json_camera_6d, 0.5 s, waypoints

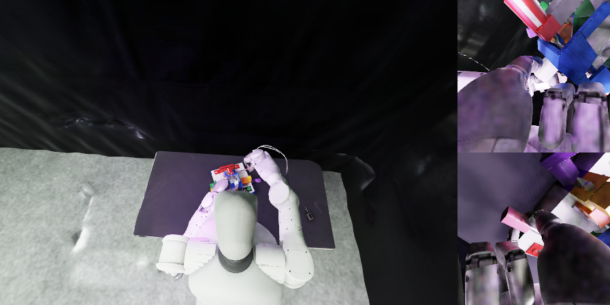R 138 107 1437, 6 67 74, 23 71 -66, 15, tips -36 -84 196, -34 -105 195, -18 -75 99, 1 -78 91, 19 -87 80. L 49 185 1294, 80 0 60, -34 -82 45, 17, tips -41 83 195, -40 109 195, -17 75 101, 3 76 93, 21 82 84. Camera 1324, 2 -53 -85
{"right": {"position": [0.138, 0.107, 1.437], "rotation": [0.971, -0.210, 0.114, 0.232, 0.712, -0.663], "gripper": 0.015, "thumb": [-0.036, -0.084, 0.196], "index": [-0.034, -0.105, 0.195], "middle": [-0.018, -0.075, 0.099], "ring": [0.001, -0.078, 0.091], "little": [0.019, -0.087, 0.080]}, "left": {"position": [0.049, 0.185, 1.294], "rotation": [-0.496, 0.570, 0.655, -0.343, -0.822, 0.455], "gripper": 0.017, "thumb": [-0.041, 0.083, 0.195], "index": [-0.040, 0.109, 0.195], "middle": [-0.017, 0.075, 0.101], "ring": [0.003, 0.076, 0.093], "little": [0.021, 0.082, 0.084]}}

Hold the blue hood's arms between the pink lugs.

{"right": {"position": [0.134, 0.109, 1.436], "rotation": [0.970, -0.205, 0.130, 0.239, 0.709, -0.664], "gripper": 0.009, "thumb": [-0.036, -0.084, 0.196], "index": [-0.034, -0.105, 0.195], "middle": [-0.018, -0.075, 0.099], "ring": [0.001, -0.078, 0.091], "little": [0.019, -0.087, 0.080]}, "left": {"position": [0.049, 0.185, 1.294], "rotation": [-0.496, 0.570, 0.655, -0.343, -0.822, 0.455], "gripper": 0.010, "thumb": [-0.041, 0.082, 0.195], "index": [-0.040, 0.110, 0.196], "middle": [-0.017, 0.075, 0.101], "ring": [0.003, 0.076, 0.093], "little": [0.021, 0.082, 0.084]}}
